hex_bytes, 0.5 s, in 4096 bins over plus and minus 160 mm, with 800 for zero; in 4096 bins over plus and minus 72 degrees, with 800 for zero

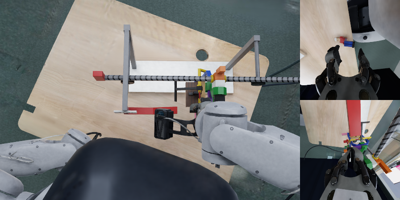R 130 760 89, -1 97 26, 1 -26 97, 0. L -152 996 -43, 20 97 -13, -52 0 -85, 54. Camera 1092, 0 99 16, 100 0 0

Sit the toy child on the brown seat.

800800800800800800FFF7E97EE9B58087ED8128BA
